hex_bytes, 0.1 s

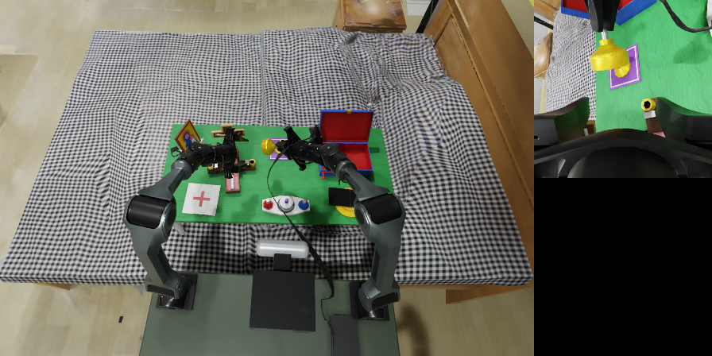R 56 907 614, -63 56 53, -35 -82 45, 10. L -65 902 584, 59 65 48, -6 63 -78, 76. Camera 1347, 1 88 47, 100 -2 0

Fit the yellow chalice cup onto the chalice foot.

7FB8037FF8027EF7F2F4D8157F98398208237DC1B3
